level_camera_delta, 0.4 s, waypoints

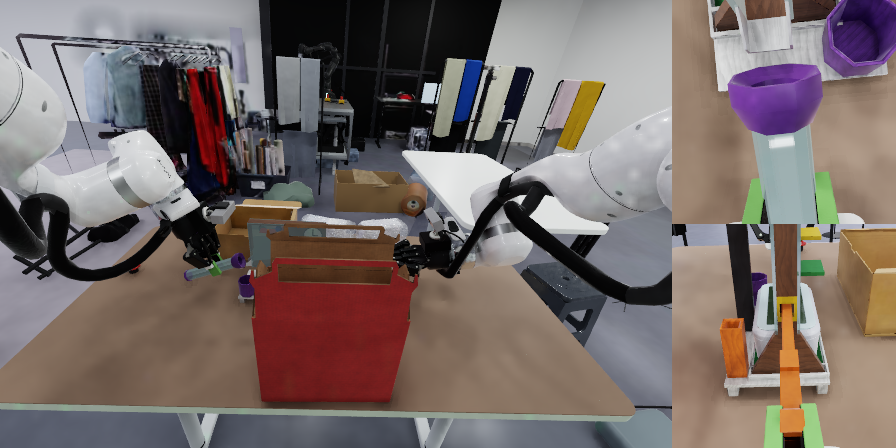R 139 434 594, -98 19 -1, -1 0 100, 12. L -278 473 588, 37 93 0, 1 0 -100, 27. Camera 532, 3 49 87, 100 -6 0

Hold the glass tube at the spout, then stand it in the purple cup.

R493500500500500500488 L508502501500500500473
